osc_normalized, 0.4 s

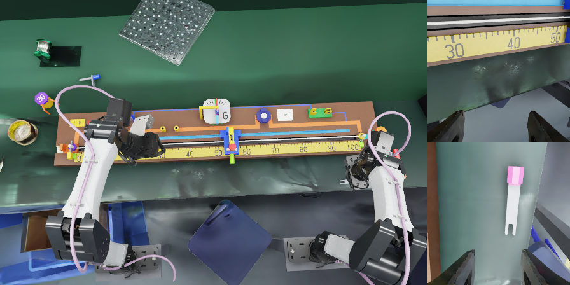R 231 -437 86, 5 -16 -99, -99 -10 -4, 35. L 319 193 171, 1 -44 -90, -2 -90 44, 46. Camera 81 24 1084, 27 -1 -96, -5 -100 0

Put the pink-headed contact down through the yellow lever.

[-0.014, -0.062, -0.057, 0.012, 0.002, -0.050, 0.24, 0.000, 0.000, 0.000, 0.000, 0.000, 0.000, -0.03]
